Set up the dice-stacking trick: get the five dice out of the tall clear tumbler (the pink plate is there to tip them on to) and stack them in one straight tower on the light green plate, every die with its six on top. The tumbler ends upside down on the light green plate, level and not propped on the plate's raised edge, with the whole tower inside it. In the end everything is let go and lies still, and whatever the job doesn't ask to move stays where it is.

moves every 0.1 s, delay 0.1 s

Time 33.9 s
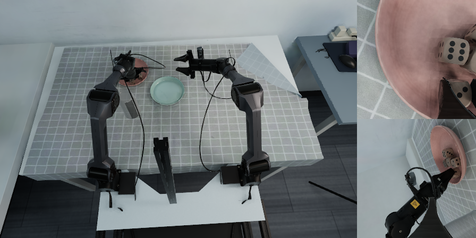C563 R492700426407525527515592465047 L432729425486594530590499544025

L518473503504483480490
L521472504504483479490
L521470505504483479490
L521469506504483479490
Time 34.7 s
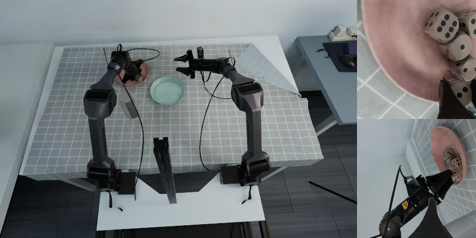C563 R492700426407525527515592465047 L442724425512595528560471574025

L523472504500484478490
L522473504499484478490
L522473505499485478490
L522472505498485478490
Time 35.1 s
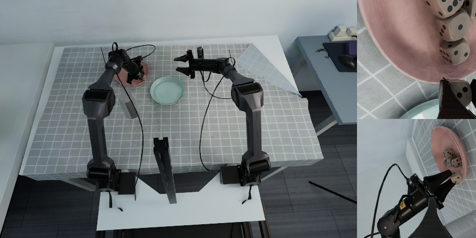C563 R492700426407525527515592465047 L448722426527592528538464585025

L522472505497485479490
L522474504496486479490
L522475504495486478490
L522476503495486478490
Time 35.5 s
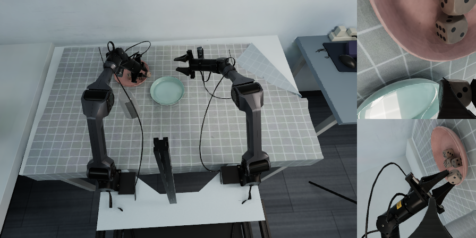C563 R492700426407525527515592465047 L454718427541587528515463592025

L522475504494487478490
L522475504494487478490
L522476503493488478490
L522476503492488479490
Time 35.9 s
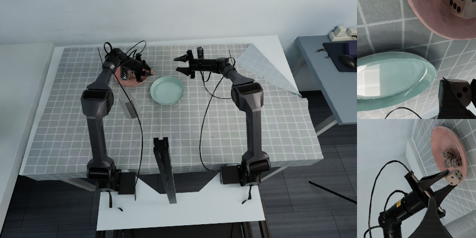C563 R492700426407525527515592465047 L459716427554579528493471595025

L522476502491488479490
L522477502490489478490
L521476502491489478490
L521475502490489478490
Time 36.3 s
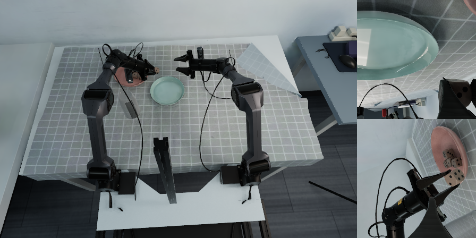C563 R492700426407525527515592465047 L465714428566570527475486596025

L521475502490490478490
L521477501488490478490
L522478500488491479490
L520478499488492480490
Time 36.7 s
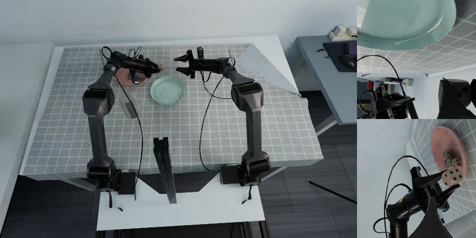C563 R492700426407525527515592465047 L471711429576558528462505592025

L519479499490494482490
L517480499492496485490
L513481498495497489490
L512481498495498490490
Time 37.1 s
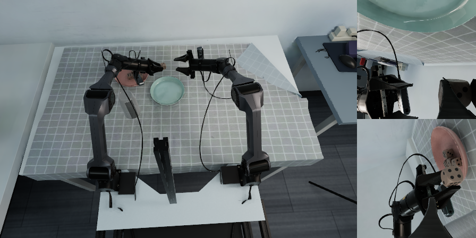C563 R492700426407525527515592465047 L474710430582549528456523587025

L514480498495498489490
L515480498494497488490
L516479499495497487490
L514480498497499490490
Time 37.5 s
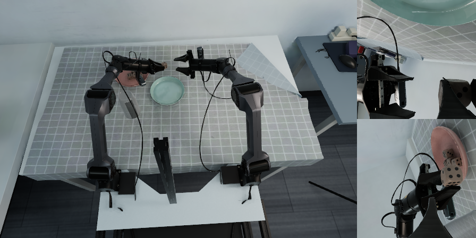C563 R492700426407525527515592465047 L476709430585544529455533583025

L511482497499500493490
L508484497501501496490
L507483497501501497490
L507483497502501497490
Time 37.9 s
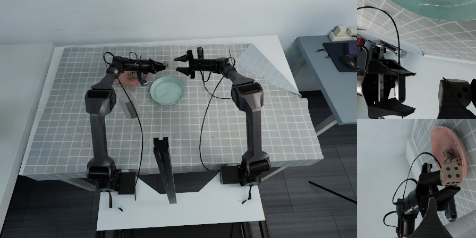C563 R492700426407525527515592465047 L477709430587541529455537581025

L507483497502501497490
L506485498502501497490
L504487498
L502492499
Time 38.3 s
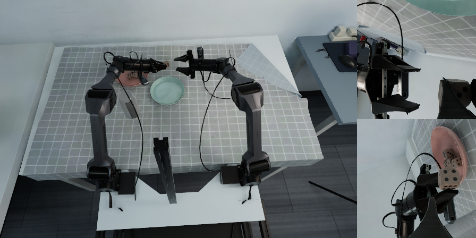C563 R492700426407525527515592465047 L479706430588539529456538582025

L501496500
L500499500
hold
hold
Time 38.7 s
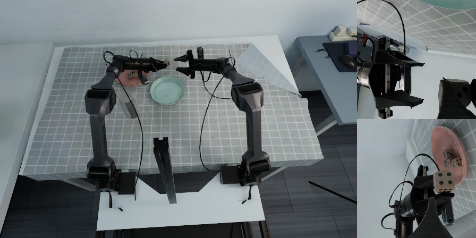C563 R492700426407525527515592465047 L479705430588538529457538582025

R487502507502500500500
R474504514503500499500
R471505516504500498500
R473506512
R478507510
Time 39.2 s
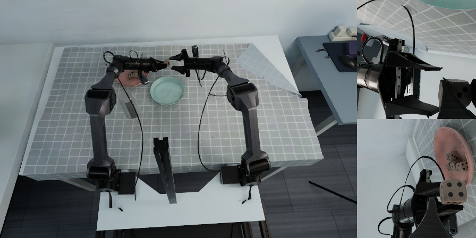C563 R485702429407525526516594469047 L479705430588538529457538582025

R488505508
R496503507499503500500
R501501505
R502500505
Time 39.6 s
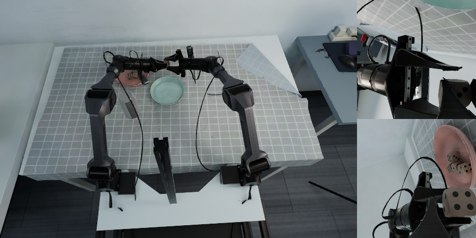C563 R480703430407526526517594469047 L479705430588538529457538582025

R502499504
R502499504
R502499503499502500460
R501499502499501500460
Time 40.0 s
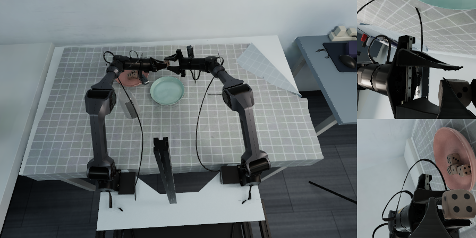C563 R480704431407526527517593469039 L479705430588538529457538582025

R501499501500501500468
R501499501500500500475
R501500501500500500475
R501500501500500500475
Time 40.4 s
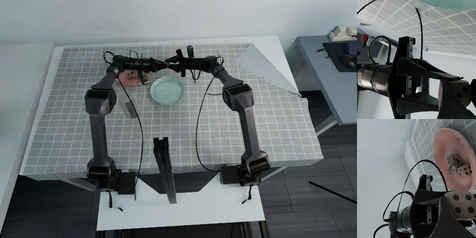C563 R480703431407526527517593468026 L479705429588538529457538582025

L500500500500500500525
L500500500500500500525
L500500500500500500521
hold
hold
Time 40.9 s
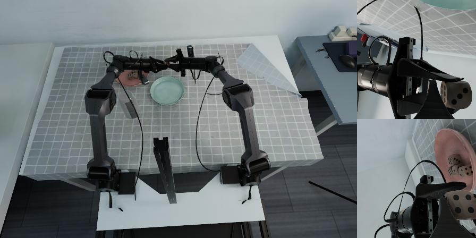C563 R480703432407526528516593468026 L479705429588538529457538582049

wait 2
R510500497497501500490 L485497499501500502500
R521499495494502499490 L470495498502500503500
R519499495494502499490 L473496498502500503500
R516501492489504499490 L471501500506501509500
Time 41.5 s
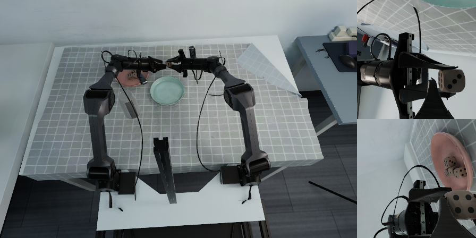C563 R484705432408528529517592464026 L476703429588538529457536583049

R510504487484506499490 L475507499510503515500
R505509482479508498490 L475510498513505520500
R503512481478509497490 L474512498514505522500
R501513481477510497490 L472513500514504523500
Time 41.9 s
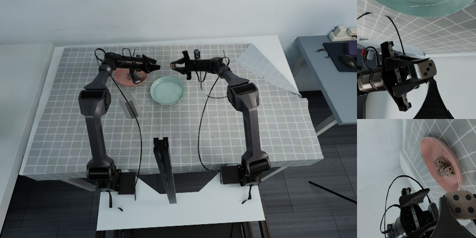C563 R489707429411535530515584448026 L470703428583547529457522588049

R499513481477510497490 L470514502514504523500
R498513481477510497490 L469514502514505524500
R499514481477510497490 L469514502513506524500
R499514481477510497490 L470514502513506524500
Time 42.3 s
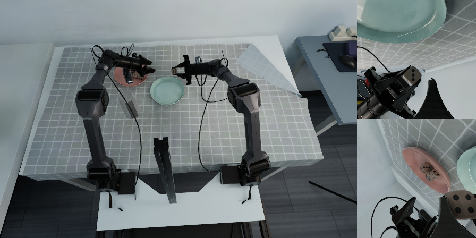C563 R490712424416546530511568427025 L463705426573561530462499593049

R499514480477510497490 L469514503512506524500
R498514480477510497490 L470513502512507524500
R498515480477510497490 L471513502512508524500
R498515480477510497490 L472513502511509524460
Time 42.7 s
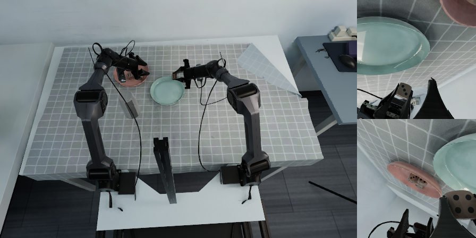C563 R490717419422556526504547412025 L455708425560573532474480594049

R498515480476510497490 L471513502511510524460
R498515479476510497490 L472512502510511524470
R497515478476509497490 L473512501509511524489
R496515477475508498490 L474511501509512524500
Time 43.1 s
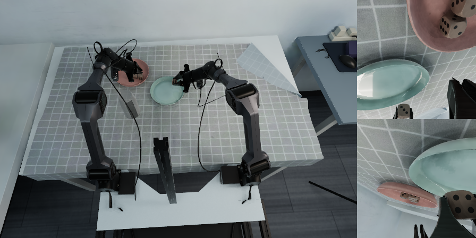C563 R490722414427565520495524403025 L447712424546583533491467594005

R495515477475508498490 L474511502508512524500
R495511483482506498490 L480508503506509518500
R496507488490503499490 L482507503506508516500
R497503492496500499490 L483506503505508515500
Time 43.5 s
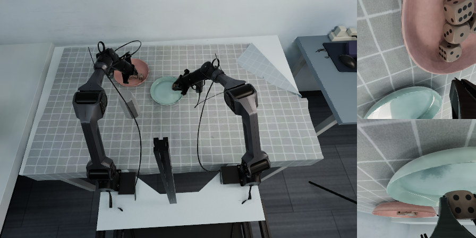C563 R490726409430571512486502401025 L441715423532589532511463592002

R497502494 L483506503505508515500
R497502494 L487504504504506511500
R497501494 L489503504504505510500
R498501496 L489503504504505510500
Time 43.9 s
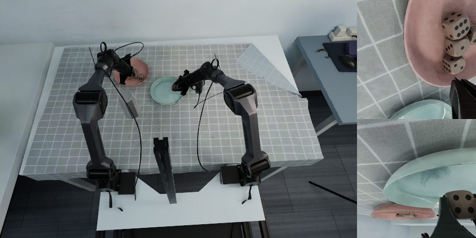C563 R490726408431571511486501401025 L437716423524592532522463590002

R498501497 L488503504504506511500
R499501498 L487504504504507511500
L487503503504507511500
L490502504504505508500
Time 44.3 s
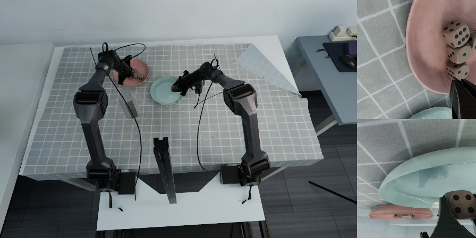C563 R489726407431571510486500401025 L435718422518593532530464588002

L493501504503503506500
L496500505503501504500
L497499505503501503500
L497499505503500502500
